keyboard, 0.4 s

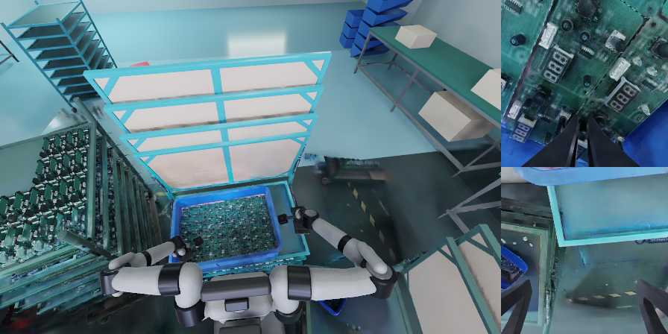R 227 1006 408, 2 100 3, -7 -3 100, 89. L -369 1194 302, -1 100 -3, 63 -2 -78, 8. Camera 1218, -1 79 62, 100 2 0

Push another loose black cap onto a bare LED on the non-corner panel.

R> x1 L> r4 w4 z12
